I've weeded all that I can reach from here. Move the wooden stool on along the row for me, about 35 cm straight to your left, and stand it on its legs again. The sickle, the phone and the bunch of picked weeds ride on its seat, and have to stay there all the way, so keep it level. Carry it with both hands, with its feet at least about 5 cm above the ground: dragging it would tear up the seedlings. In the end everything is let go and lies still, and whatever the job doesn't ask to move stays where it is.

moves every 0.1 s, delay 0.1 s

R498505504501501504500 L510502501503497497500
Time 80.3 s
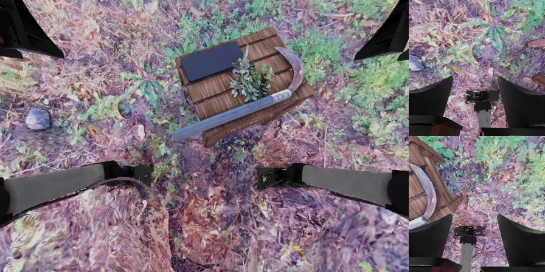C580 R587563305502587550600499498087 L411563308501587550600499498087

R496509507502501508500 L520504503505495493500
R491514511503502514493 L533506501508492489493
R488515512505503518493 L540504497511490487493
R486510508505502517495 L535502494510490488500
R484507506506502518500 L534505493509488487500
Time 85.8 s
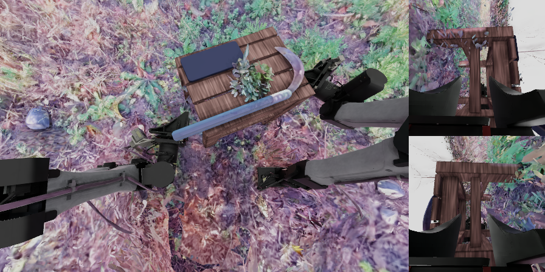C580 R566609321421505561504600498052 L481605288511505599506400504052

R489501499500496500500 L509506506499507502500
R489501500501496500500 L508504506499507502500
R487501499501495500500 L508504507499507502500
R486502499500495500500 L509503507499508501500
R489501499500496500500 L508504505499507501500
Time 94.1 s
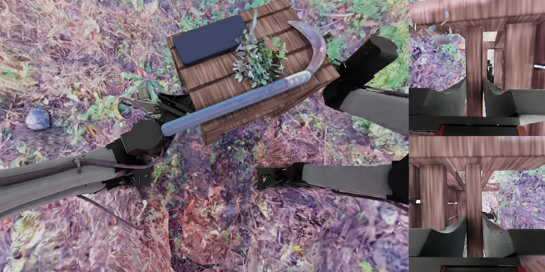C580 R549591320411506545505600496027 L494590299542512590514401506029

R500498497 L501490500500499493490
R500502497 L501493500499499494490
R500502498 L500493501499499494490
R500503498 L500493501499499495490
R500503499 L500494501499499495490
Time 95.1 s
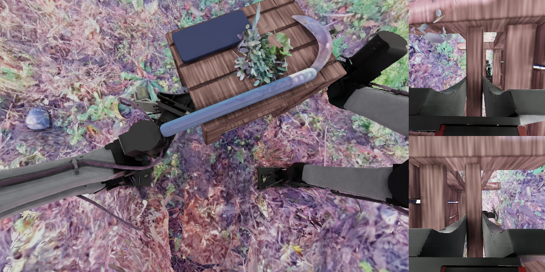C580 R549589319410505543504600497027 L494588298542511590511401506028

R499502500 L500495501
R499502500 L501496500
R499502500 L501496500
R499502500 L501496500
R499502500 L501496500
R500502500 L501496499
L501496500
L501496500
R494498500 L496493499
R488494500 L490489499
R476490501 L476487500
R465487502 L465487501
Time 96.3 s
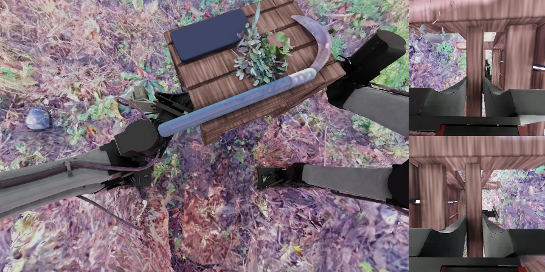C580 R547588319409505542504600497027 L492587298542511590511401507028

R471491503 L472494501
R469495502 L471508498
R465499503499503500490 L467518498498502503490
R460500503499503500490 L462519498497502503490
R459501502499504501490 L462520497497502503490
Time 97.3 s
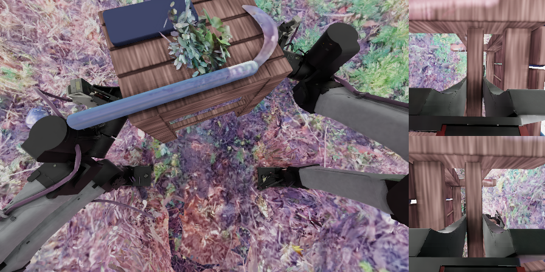C580 R517583318409505540505600500028 L462578299541505591506400503027

R460501509498504501490 L465523500495503502490
R459501511498504501490 L465522501495503502490
R459501511497505501490 L466522500494504501490
R460501511497505501490 L466523499494504501490
R459502511497505501490 L465524499493505500490
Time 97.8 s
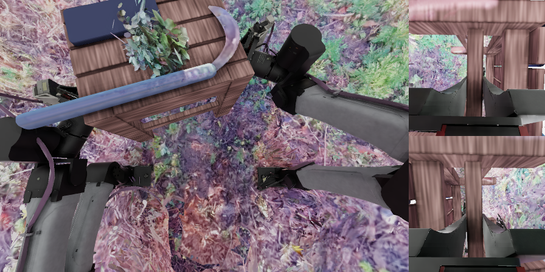C580 R498583317408505540506600501028 L442578299539504592506400501027

R460502511497505501490 L467524500493505500490
R460503511496505500490 L466523499493506499490
R458504511495505500490 L465524499492506498490
R460502510496505500490 L467522498493506498490
R460500510497505501490 L467518497495506499490
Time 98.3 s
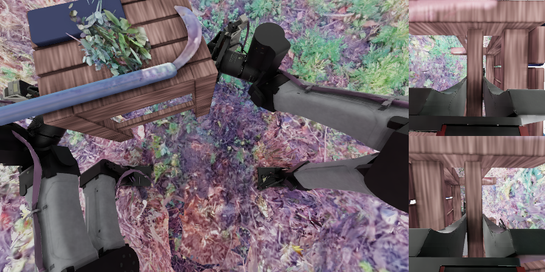C580 R481583318408507540507600500028 L425579300538504592506400502027

R460496510499505502490 L466516497496506500490
R460499510500505502490 L467519497497506499490
R463503509501505502490 L469524496497506499490
R472514509501505502490 L478536496498505499490
R479521509502505502490 L485542496499504499490
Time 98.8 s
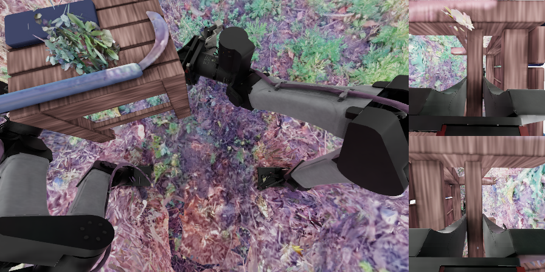C580 R467586318409508540508600497028 L411581300539507592505400505027

R488525510502505501490 L495548495499504498490
R494529509500504501490 L501555493498503496490
R499529509499504500490 L506556491496503495490
R502528507498504500490 L509554490495502493490
R503522505498505501490 L511547490496503494490
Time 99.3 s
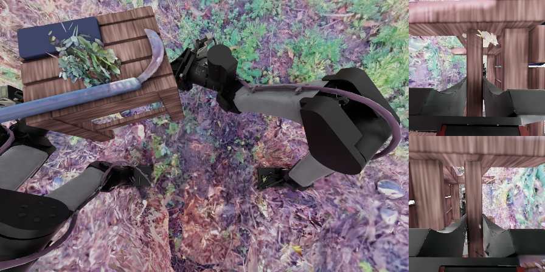C580 R461597319408507540507600500028 L404591302540506592510401502027

R503519505498504501490 L512543489496502493490
R504518505498505501490 L512540489496502493490
R503518505498504501490 L513539489495502493490
R504515504497504501490 L513535489495502493490
R504514504497504501490 L513534489495502493490
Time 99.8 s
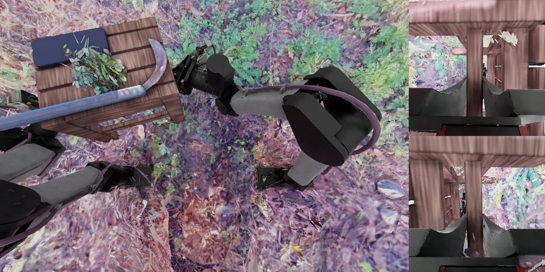C580 R460603319408506540507600501028 L404597302540506591511401502027

R504515504497504501490 L514534488495502493490
R504516504497504501490 L514535488495502493490
R504513504497504501490 L514532488495501492490
R504515504497504500490 L514533488495501492490
R504518504497504500490 L515535488495501492490
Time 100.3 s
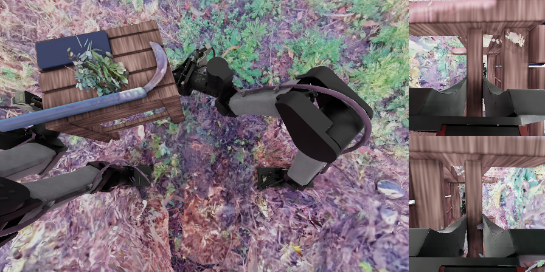C580 R460605318408505540506600501028 L404599302541506591511401502027

R505520504497504500490 L515536487495501493490
R505520504496505499490 L516535487495501493490
R505520504495505499490 L516533487495501494490
R505520504495505498490 L517532487495501494490
R506520504495505498490 L517532487495501494490
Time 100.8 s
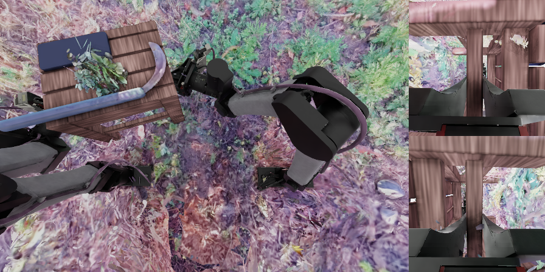C580 R460605318408503539505600502028 L403600303541505591509400501027

R506520504495505498490 L517532487495501494490
R505520504495505498490 L517532486495501494490
R505518504496504498490 L516527488496501496490
R504515503497503498490 L515518490
R503512502498502498490 L513511492501504501490
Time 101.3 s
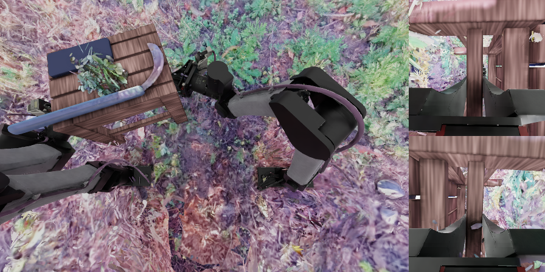C580 R460607319409504541504600500028 L404606301539507592503400507028

R503512501499501498490 L511508494501504502490
R502512501499501497490 L510505496501504502490
R502512501499501497490 L509503496502504502490
R502512501499501497490 L509503496502503501490
R502511501499501497490 L509503496501503501490
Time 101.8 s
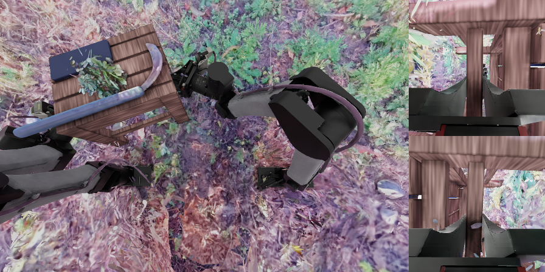C580 R460607319409503542503600500027 L404607300538508592504400507028

R502511501 L509503496500503499490
R502511501 L509503497500503500490
R502511501 L509503496500503499490
R502510501 L509503496500503499490
R502510501 L509503497500503499490
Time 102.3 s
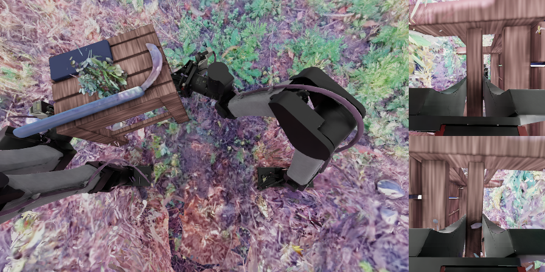C580 R460607319409503542503600500027 L404607300538508592505400506028

R502510501 L509503497500503499490
R502510501 L509503496500503499490
R502510501 L509503496500503499490
R502510501 L509503497500503499490
R501506501499501498516 L505502498500503499518
R500501500499501497516 L500501500500503499518
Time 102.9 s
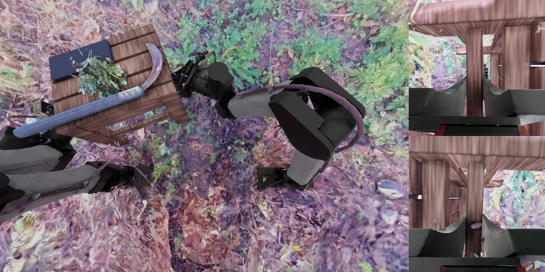C580 R460607319409503542503600500028 L404607300539508592506400506029

R503501501499501498514 L497500498500502499515
R505493501 L491498499
R515493502 L480494496500495499500
R526492503 L470491492502492502500
R537492505498499500507 L461491487502488503507
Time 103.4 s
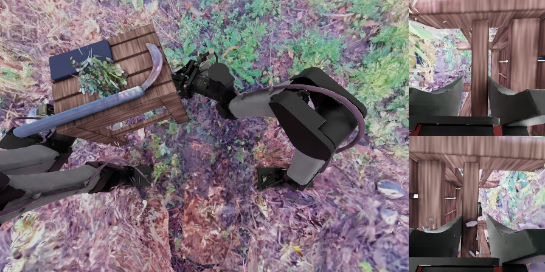C580 R462609319410505543506600500044 L405609297541507591501400507045

R500500500500500500507 L500500500500500500507
R500500500 L500500500500500500500
R491497499 L503500500496500492500
R491497498 L498499498494497488500
R491497498 L496498499496498492500
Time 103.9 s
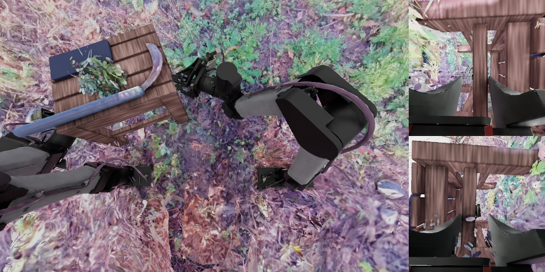C580 R467609321411506544507600501051 L403609295538506592502400506051

R491497498 L495498500497498494500
R491497498 L493497501498498495500
R493497497 L492496502498497495500
R493497497 L493496502497498495500
R495497497 L497498500496498491500
